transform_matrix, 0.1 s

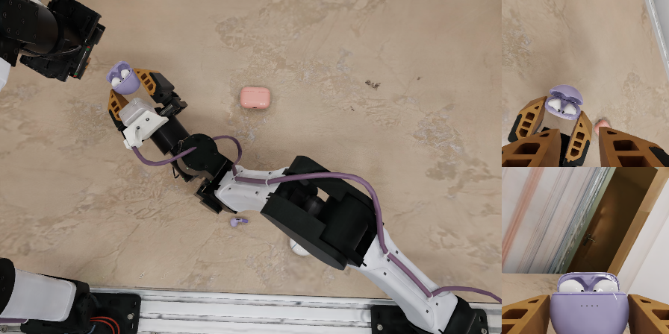R 370 231 158, 70 65 29, 51 -74 43, 49. L 366 259 268, 45 -3 -89, 79 -46 41, 21. Camera 18 16 802, 31 0 -95, 4 -100 1
right matrix: -0.499 0.513 0.698 0.370 0.150 -0.743 0.653 0.231 0.854 0.430 0.294 0.158; gripper: 0.049
left matrix: 0.423 0.788 0.447 0.366 0.888 -0.459 -0.029 0.259 0.182 0.410 -0.894 0.268; gripper: 0.021

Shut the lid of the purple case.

right matrix: -0.443 0.676 0.589 0.337 0.079 -0.625 0.777 0.191 0.893 0.390 0.223 0.161; gripper: 0.042
left matrix: 0.573 0.761 0.303 0.355 0.819 -0.522 -0.237 0.246 -0.022 0.384 -0.923 0.260
